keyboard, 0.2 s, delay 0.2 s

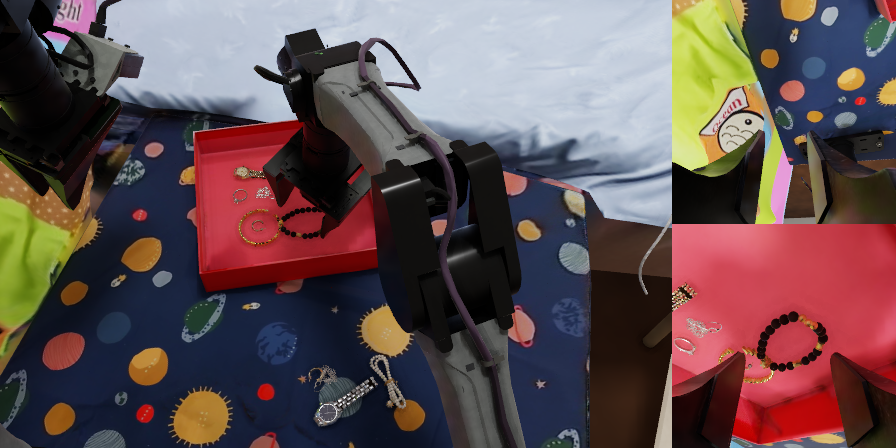R -40 677 469, -5 99 13, 78 12 -61, 70. L -286 506 381, 0 99 12, 89 6 -44, 35. Camera 708, 0 83 55, 100 0 0

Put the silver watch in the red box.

R> d10 r31 s44 k6 e3 l2 x13
